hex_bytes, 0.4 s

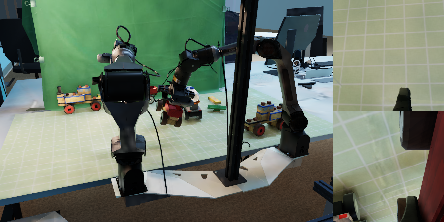R 17 363 1011, -26 86 43, -96 -23 -14, 52. L -192 284 906, -32 74 59, 93 15 32, 52. Camera 499, 0 36 93, 100 0 0

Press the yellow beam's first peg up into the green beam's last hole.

8F67B18D287981F4DB98D80080080080080080079B
